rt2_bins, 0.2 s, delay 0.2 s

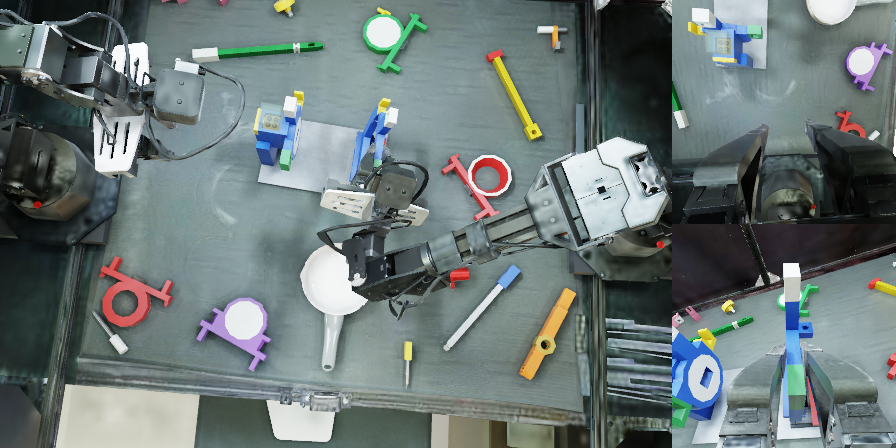R 52 -54 144, 97 -4 -26, -9 -97 -22, 12. L -2 218 286, -1 -32 -95, -100 0 1, 32. Camera -272 -11 1031, 23 1 -97, 7 -100 0

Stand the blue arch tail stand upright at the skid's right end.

0 128 128 128 128 128 128 255 128 139 125 136 127 128 125
